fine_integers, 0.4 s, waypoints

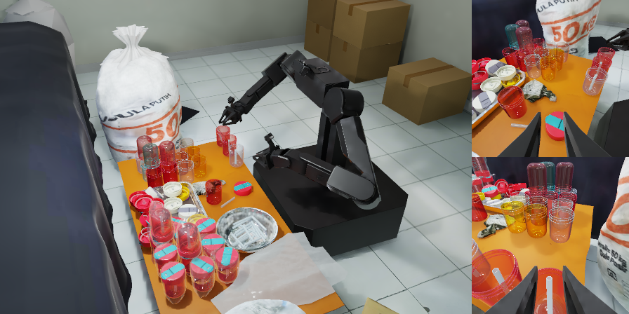R 308 -388 140, 89 39 -26, 40 -92 1, 27. L 316 90 237, 52 -79 -33, -84 -55 0, 24. Camera 920 1478 1268, -28 -77 -56, -94 35 0
30831,-38761,14003,-22660,-4780,-17393,2699,31641,8954,23668,19239,-10424,13757,2382

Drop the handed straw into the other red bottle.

30786,-38674,17393,-22632,-4741,-17459,2820,31657,8948,23680,19236,-10420,13764,2456
